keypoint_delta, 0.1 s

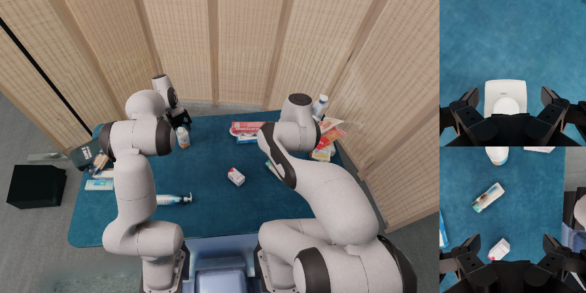R 236 890 512, 1 100 -3, 2 -3 -100, 85. L -215 1083 765, 20 93 -30, -82 -1 -58, 85. Camera 1192, -1 84 53, 100 1 0

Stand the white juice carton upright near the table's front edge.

L504517502500502505501499504
